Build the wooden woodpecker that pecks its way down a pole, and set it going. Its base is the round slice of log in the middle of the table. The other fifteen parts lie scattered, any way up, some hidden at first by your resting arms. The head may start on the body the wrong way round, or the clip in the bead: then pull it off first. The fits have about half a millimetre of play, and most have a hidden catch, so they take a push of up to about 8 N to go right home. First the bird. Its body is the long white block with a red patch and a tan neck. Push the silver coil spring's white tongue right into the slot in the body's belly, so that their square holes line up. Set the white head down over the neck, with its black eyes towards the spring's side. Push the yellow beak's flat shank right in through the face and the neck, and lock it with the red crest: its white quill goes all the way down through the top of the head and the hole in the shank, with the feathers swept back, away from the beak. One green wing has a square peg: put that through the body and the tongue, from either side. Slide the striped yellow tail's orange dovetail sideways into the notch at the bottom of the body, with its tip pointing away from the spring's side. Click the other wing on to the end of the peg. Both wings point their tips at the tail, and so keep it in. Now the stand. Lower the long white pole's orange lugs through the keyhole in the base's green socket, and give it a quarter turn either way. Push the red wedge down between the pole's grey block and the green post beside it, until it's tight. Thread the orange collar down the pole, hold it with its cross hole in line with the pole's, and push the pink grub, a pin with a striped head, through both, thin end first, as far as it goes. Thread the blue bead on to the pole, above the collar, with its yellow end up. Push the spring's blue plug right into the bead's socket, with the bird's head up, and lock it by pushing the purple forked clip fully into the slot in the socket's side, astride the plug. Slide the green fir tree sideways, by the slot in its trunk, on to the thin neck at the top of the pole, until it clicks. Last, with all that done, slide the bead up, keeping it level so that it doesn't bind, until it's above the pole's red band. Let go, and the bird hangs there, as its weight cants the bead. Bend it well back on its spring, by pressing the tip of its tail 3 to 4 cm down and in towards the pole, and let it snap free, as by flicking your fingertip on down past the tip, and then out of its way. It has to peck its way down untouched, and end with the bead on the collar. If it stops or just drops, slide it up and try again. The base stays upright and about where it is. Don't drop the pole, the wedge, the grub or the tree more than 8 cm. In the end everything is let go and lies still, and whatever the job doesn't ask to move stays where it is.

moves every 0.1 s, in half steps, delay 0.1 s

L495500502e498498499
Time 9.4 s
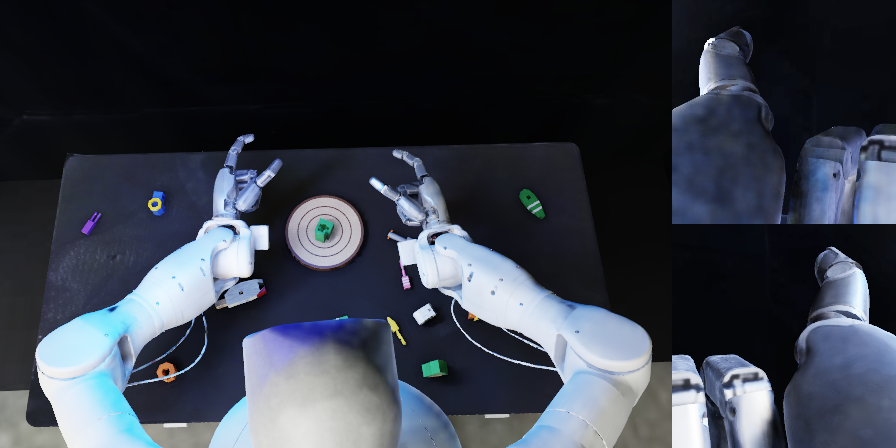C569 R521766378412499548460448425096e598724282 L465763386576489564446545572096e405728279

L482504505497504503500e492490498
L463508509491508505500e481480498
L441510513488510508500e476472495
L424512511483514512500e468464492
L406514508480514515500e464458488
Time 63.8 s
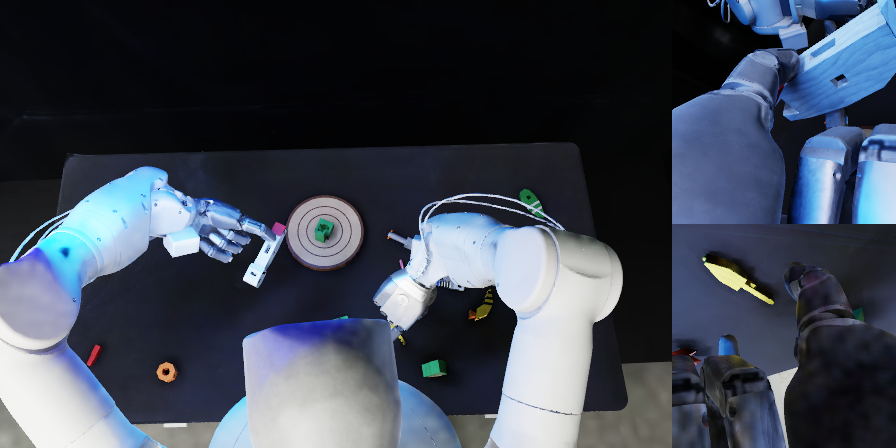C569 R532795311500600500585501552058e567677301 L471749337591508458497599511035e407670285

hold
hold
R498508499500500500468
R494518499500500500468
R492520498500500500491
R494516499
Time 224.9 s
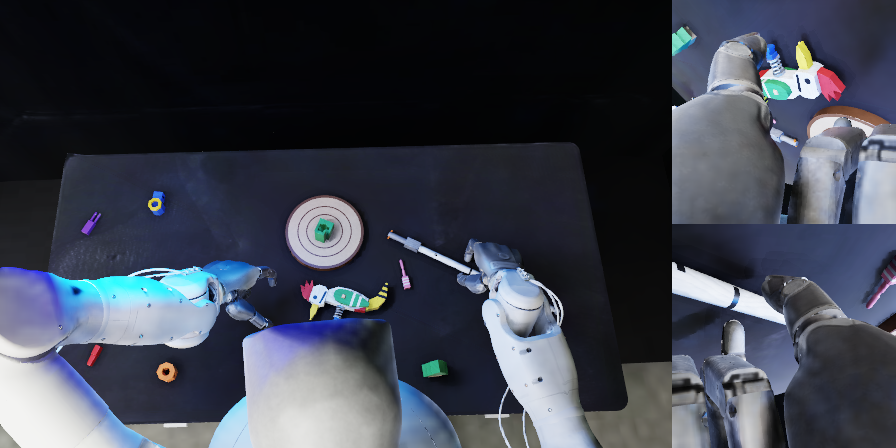C569 R567805342476596511456500410028e597753233 L465780316535590474498529596078e406665281

R500506500
R500504500
R499506502
R499506502
R500504500501500498488
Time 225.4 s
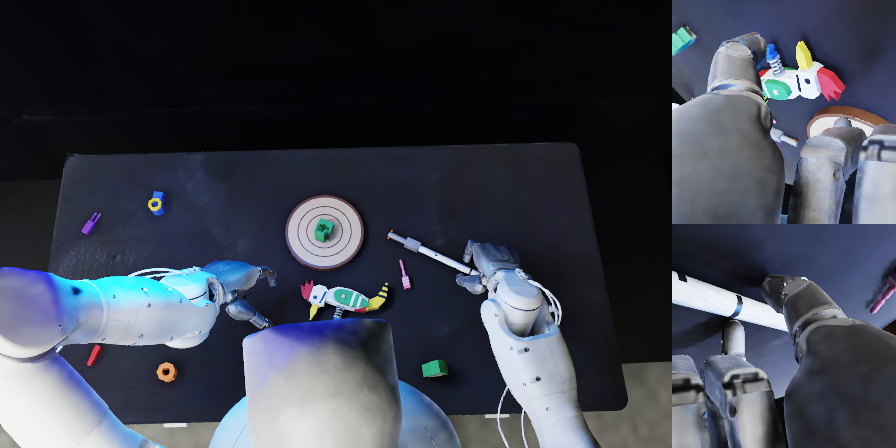C569 R567806342476596511456500410028e596753233 L465780316535590474498529596078e406665281

R500502500501500498488e509494504
Re509492504
hold
hold
hold
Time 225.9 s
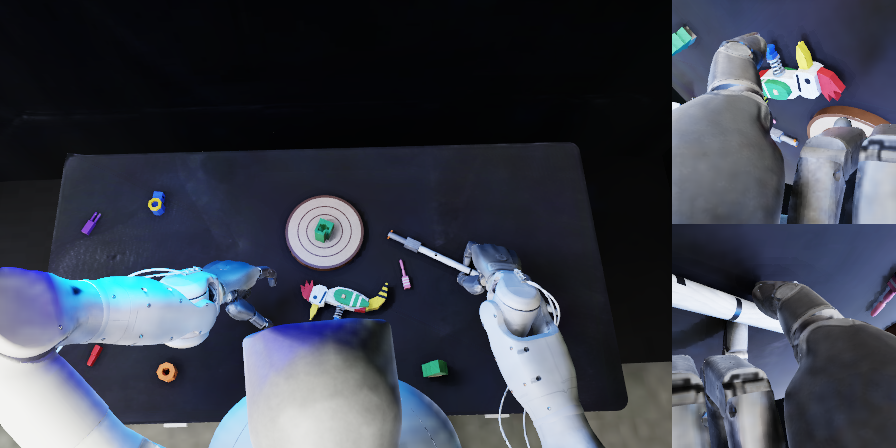C569 R566807342477597512456500410016e597752233 L465780316535590474498529596078e406665281

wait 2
R500500500500500500484
R500500500500500500484
R500500500500500500492
R500500500500500500492
R500500500500500500492
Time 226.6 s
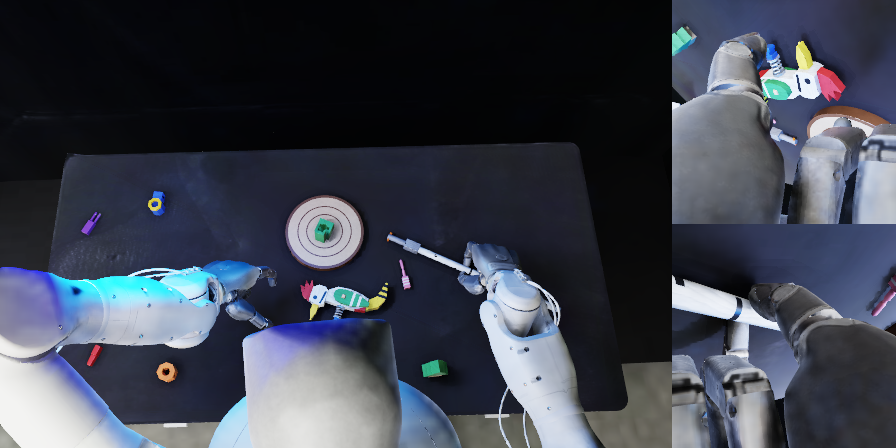C569 R567807342477597512456500410012e597752233 L465780316535590474498529596078e406665281

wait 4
R500488500
R500476500
R500474500
R500474500
R501474498
R501486498
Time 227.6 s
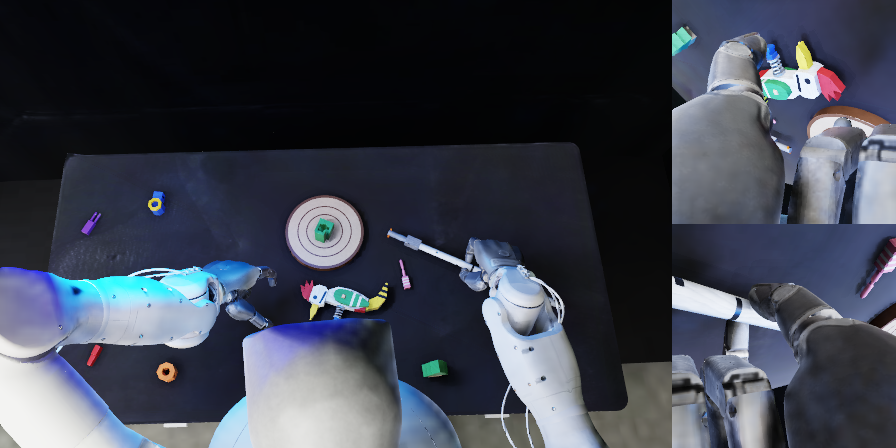C569 R566800342477597512456500410012e598752233 L465780316535590474498529596078e406665281

hold
hold
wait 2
L505500504e501502503
L517504512499504497500e500514509
L534508522497506492500e500528515
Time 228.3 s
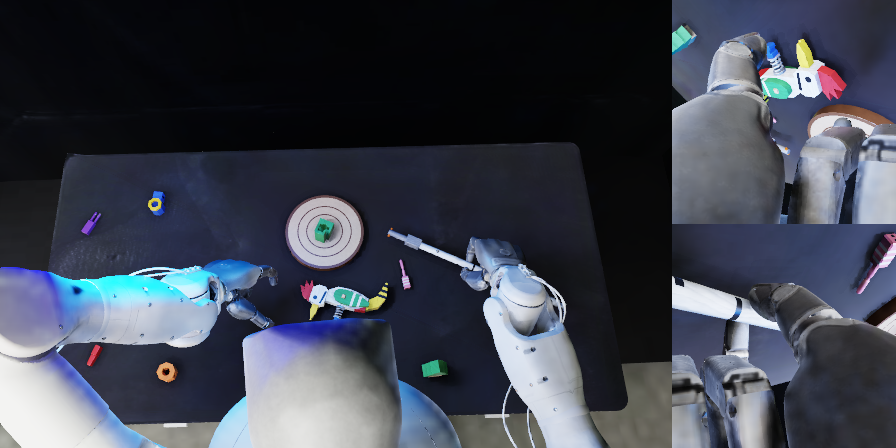C569 R566799342477597512456500410012e599751233 L466780317535590474498529596078e406666282

L549508531497508488500e499542522
L559508538497506483500e498554523
L565508545494506480500e498566523
L566506552493504477500e497574521
L562504557493498472500e497580516
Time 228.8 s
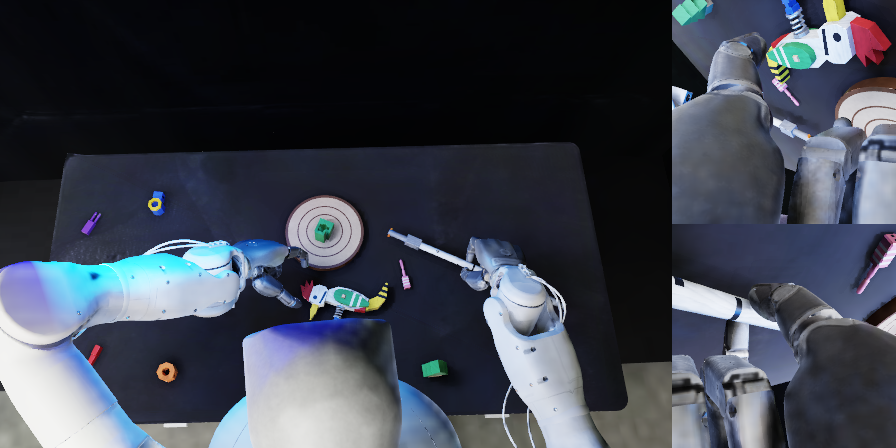C569 R566799342477597512456500410012e599751233 L481782328547582468509532594078e406680287

L549502560491494472500e496584509
L535502562491490472500e497586503
L517504563488488473500e495584496
L498506561488484474500e496582489
L481512555488482474500e494574484
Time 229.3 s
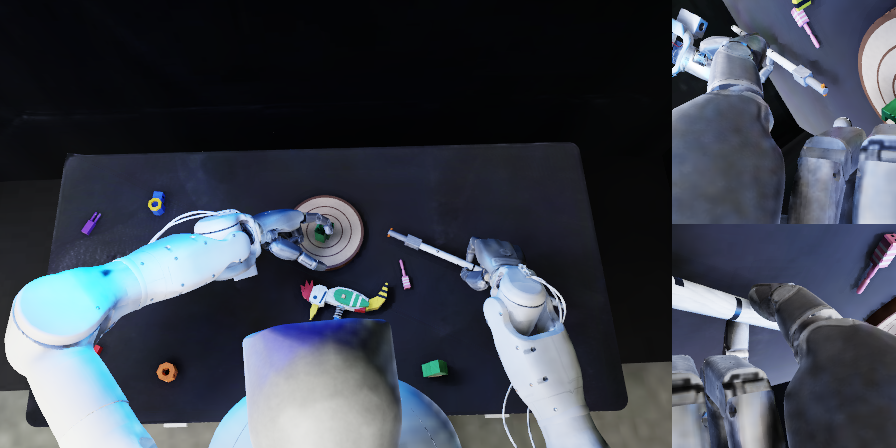C569 R566799342477597512456500410012e599751233 L490782345569564467510537592078e405702288

L468518547489482477500e496566480
L460518539489482482500e496556480
L458518529490484484500e496544480
L466516517492488490500e498532486
L481512509496492494500e498518490
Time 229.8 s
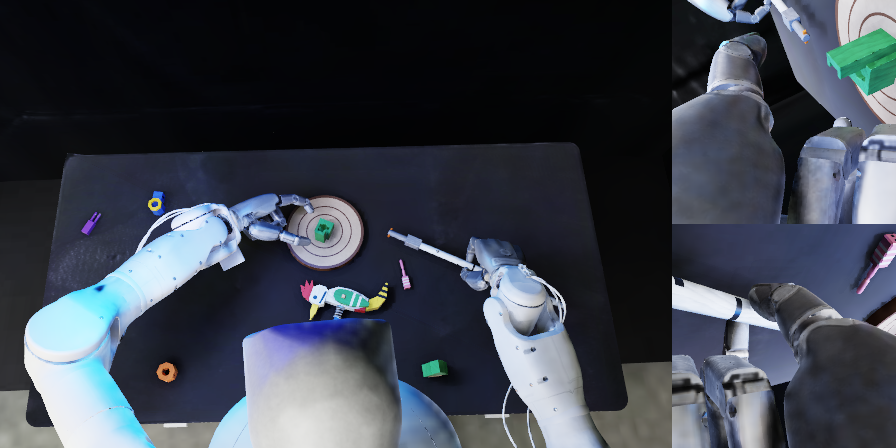C569 R566799342477597512456500410012e599751233 L481786357584547474503545589078e404717284

L492506503e499506497
hold
hold
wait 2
R500488500
R500476500
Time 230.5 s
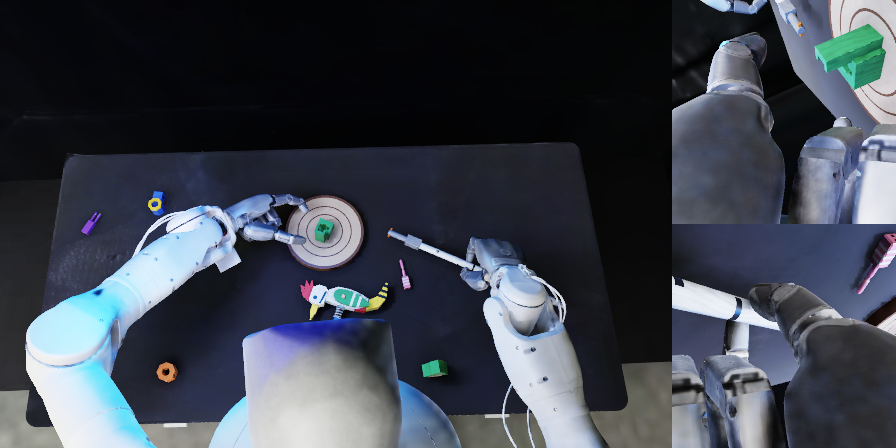C569 R566799342477597512456500410012e599752233 L480787357586545476501545589078e404719283

R500478500
R500490500
Re490508498
Re490508498
hold
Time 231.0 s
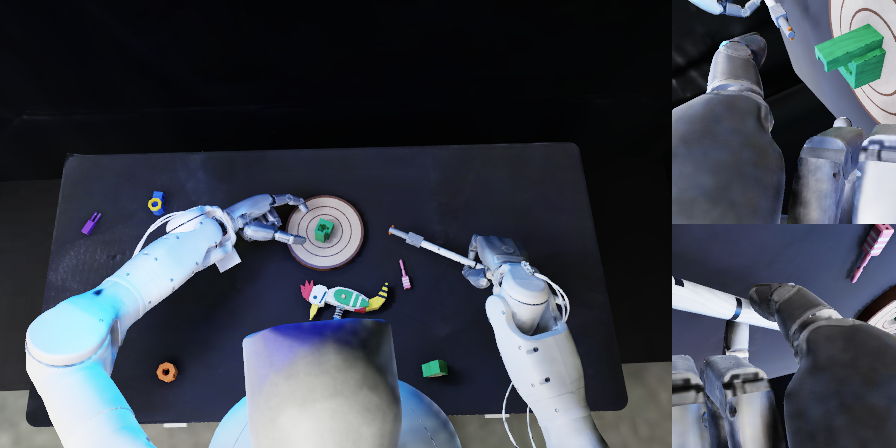C569 R567795342477597512456500410012e598752233 L480787357586545476501545589078e404719283

hold
hold
R493498501501498503492e499500502
R479494502500496509492e499502506
R459488503499494517492e497502512
R440478506498490523492e496502518
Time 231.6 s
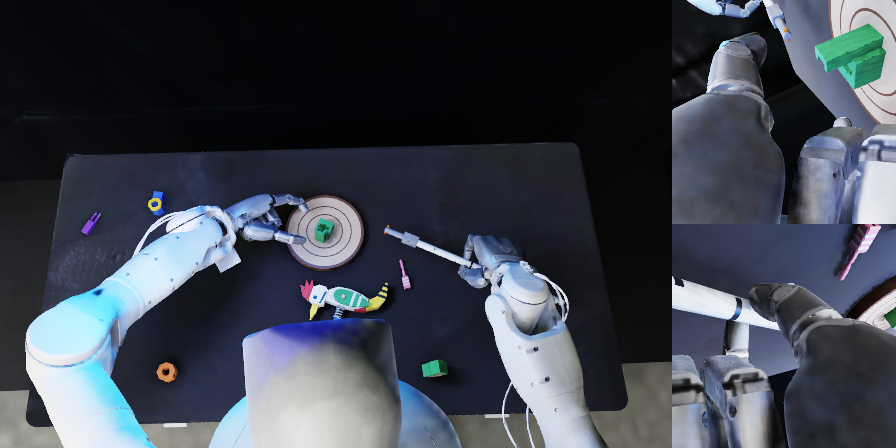C569 R563795342472595511458498409012e598752234 L480787357586545476501545589078e404719283

R423468504497486530492e496502522
R409458502497484536492e497502525
R402446499497482540492e496500527
R394434495497478545492e495500531
R392420490498476547492e494500532
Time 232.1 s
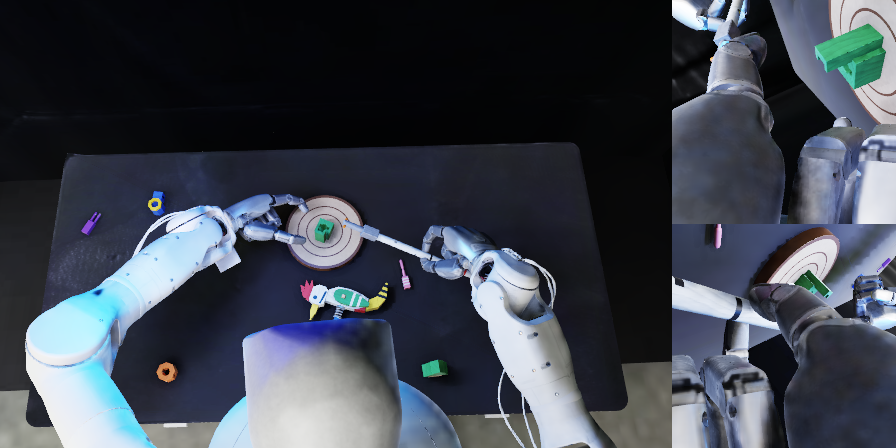C569 R539783342441581502475484405012e597752240 L480787357586545476501545589078e404719283

R395408485497476549492e495498535
R398398477495474550492e494496537
R407390473494472552492e493496539
R418384469494472552492e494494537
R430380466495472550492e494492537
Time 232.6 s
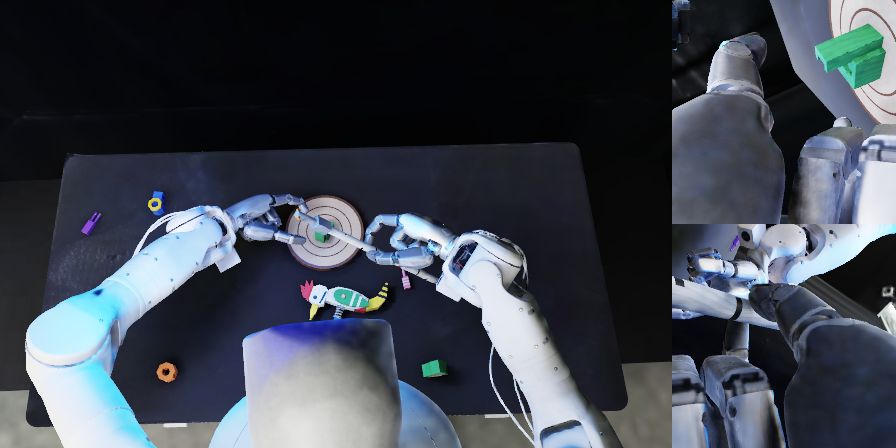C569 R512756336412543479510475404011e595751250 L480787357586545476501545589078e404719283

R443380465494472548492e494490537
R457384465492474547492e495490535
R467388467493476545492e494490532
R478396470492478541492e495490531
R488406474490478535492e496488529
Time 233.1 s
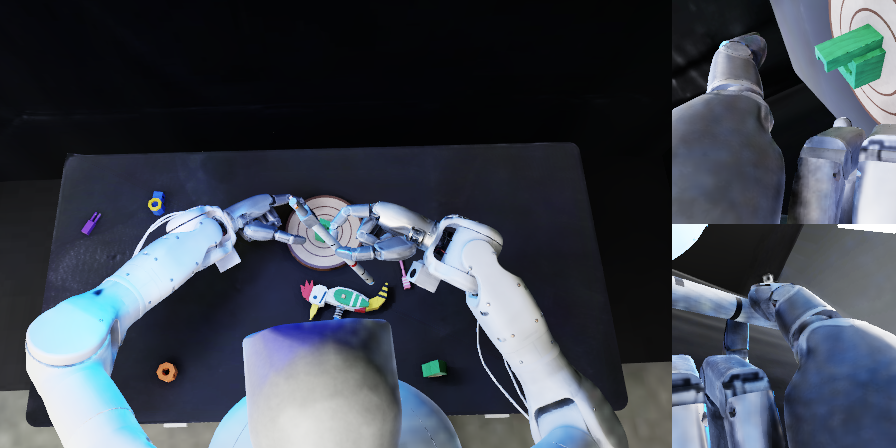C569 R499724326411499455544480412011e594749259 L480787357586545476501545589078e404719283

R493418477492480532492e495490526
R498432481495484526492e497492521
R500446487495488520492e497492516
R500462491495492515492e498494510
R501478494496496509492e499498506
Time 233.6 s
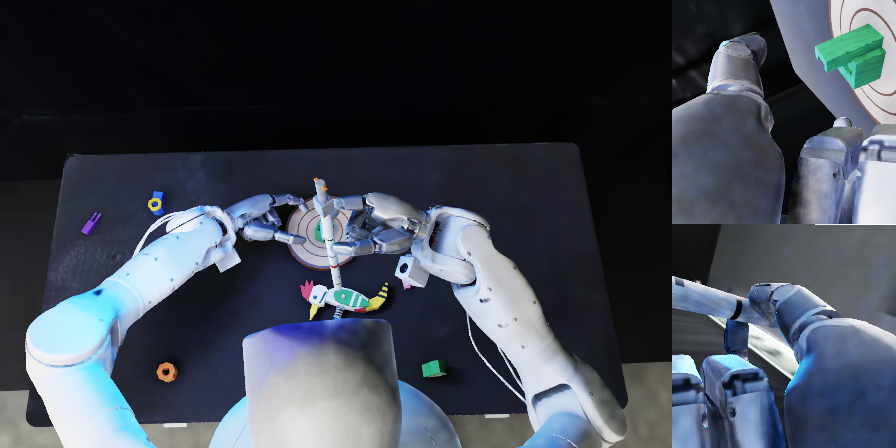C569 R498705321422474443561488422011e593746264 L480787357586545476501545589078e404719283

R501492498e499498502
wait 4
R500498500e499500502
R501492498499496502492e498498504
R501486494497494507492e497498505
R500480491495492511492e496500505
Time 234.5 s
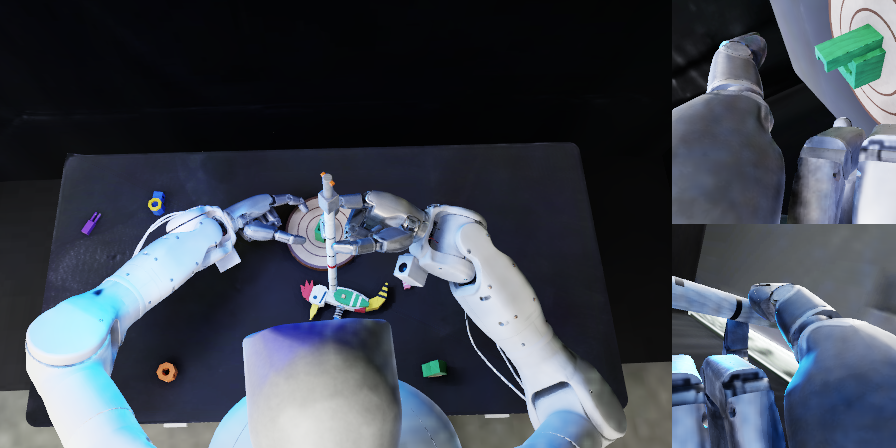C569 R498702321425469442564489424011e593746265 L480787357586545476501545589078e404719283

R502472490493490515492e495500506
R506468487490488517492e495498506
R508464488488486521492e494498508
R509458489487484523492e492498512
R513454491486482526492e492498514
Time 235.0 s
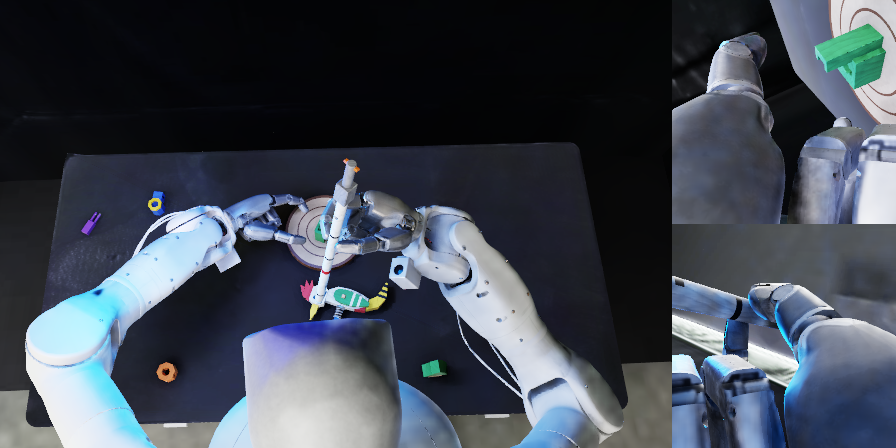C569 R499694318438453438573493432011e592746267 L480787357586545476501545589078e404719283

R517452492484480530492e490498513
R520452496482480529492e489498515
R523452502480478530492e491496516
R527452508476478533492e488496517
R529454513475478535492e488496517
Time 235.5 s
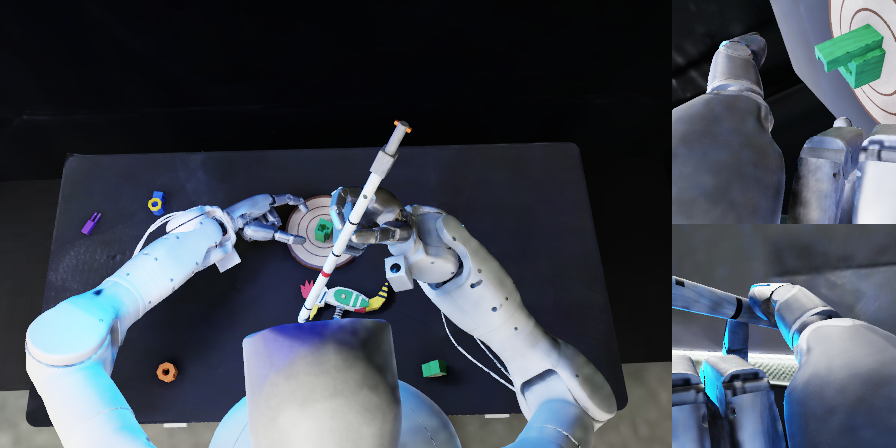C569 R505681317467427440585505448011e589745271 L480787357586545476501545589078e404719283

R531458519474476537492e487494518
R533462528471476535492e487494518
R532470537469478534492e487494518
R531478543468478536492e487492518
R529484551465478537492e485492519
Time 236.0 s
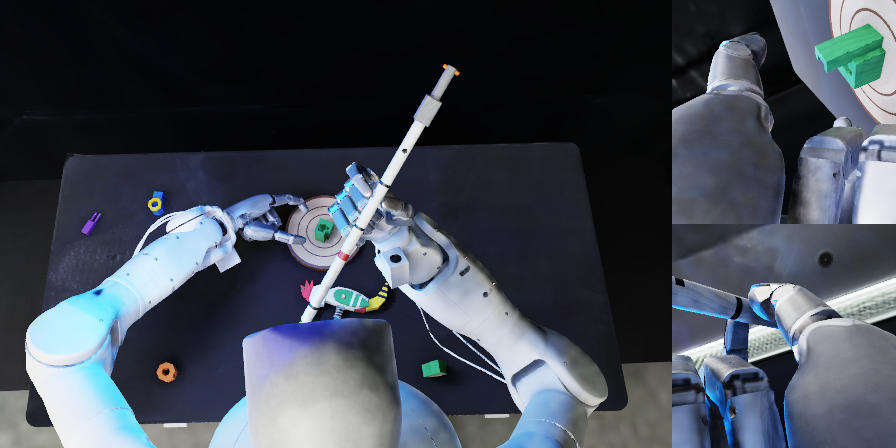C569 R514671326507408461590523463011e586743276 L480787357586545476501545589078e404719283

R524494557462478535492e485492519
R518504561461478533492e487490518
R515514564461480533492e485490519
R509524566459482532492e485490519
R500534568456482528492e485488517
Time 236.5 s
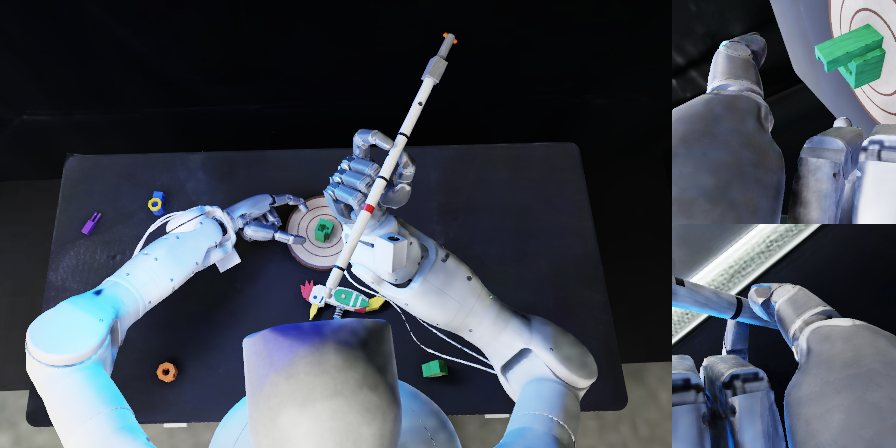C569 R520672343542409501587540469011e582740281 L480787357586545476501545589078e404719283

R491544567455482526492e485488517
R487552562456482524492e485488517
R480560559454484523492e485488517
R474566552453486520492e485486517
R470572546453486516492e486486516
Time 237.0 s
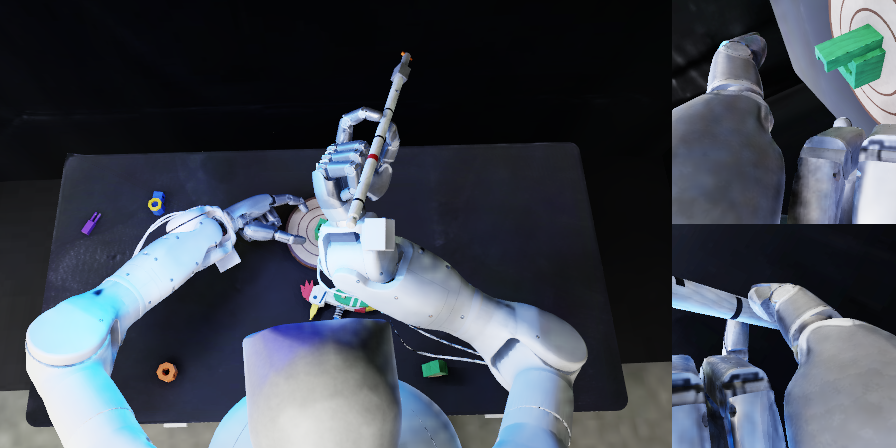C569 R516687360557432546582545464011e578737286 L480787357586545476501545589078e404719283

R466576540454488514492e487488514
R464580530454488514492e486486516
R464582521455488512492e487486514
R463580514456490509492e487488514
R464580507458492505492e485486513
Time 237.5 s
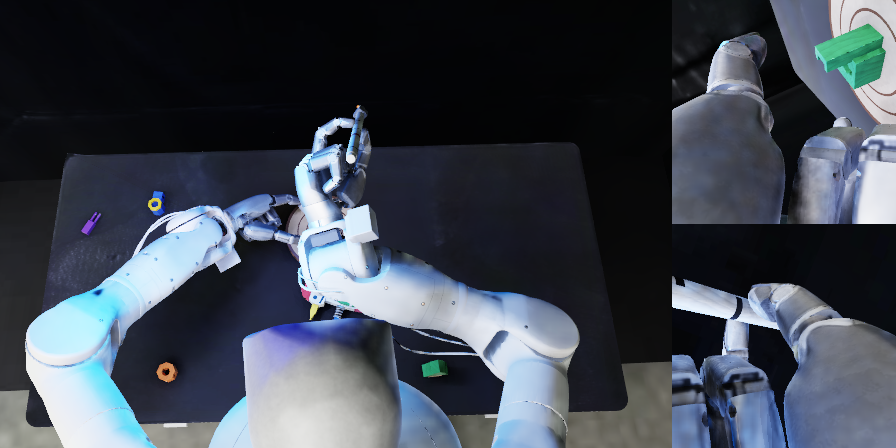C569 R507709369557468576581537455011e574733290 L480787357586545476501545589078e404719283

R465578499461492504492e488486512
R468574494461494504492e489488510
R470570488463494503492e489488510
R474566484467494500492e491490509
R477560483470496499492e491490509
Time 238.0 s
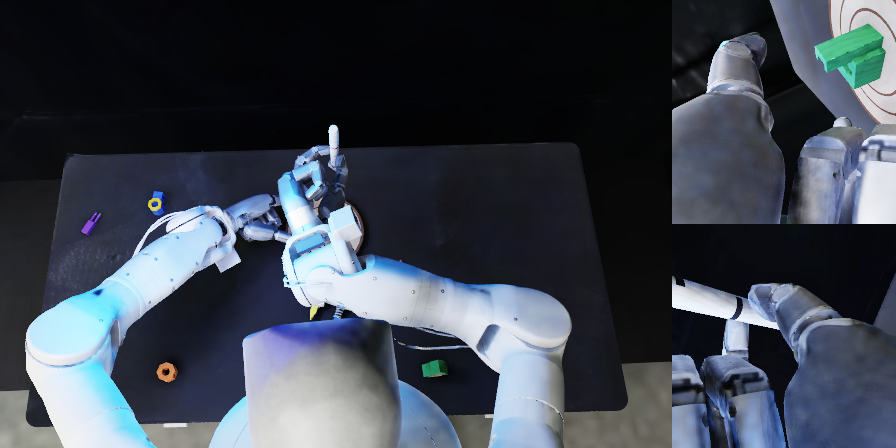C569 R498730368552500586584521449011e571730293 L480787357586545476501545589078e404719283

R480554482473496501492e490490508
R482546481476498500492e493492506
R487538481478498499492e493494506
R490532482483498499492e496494505
R493524486487498499492e497494503
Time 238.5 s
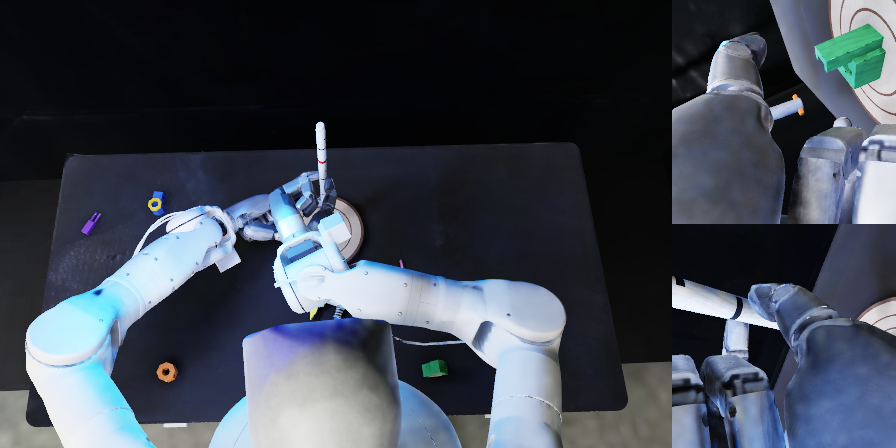C569 R493743363549521585585508448011e569728295 L480787357586545476501545589078e404719283

R493518490489498499492e497496503
R496510494e497498501
Re497500501
hold
hold
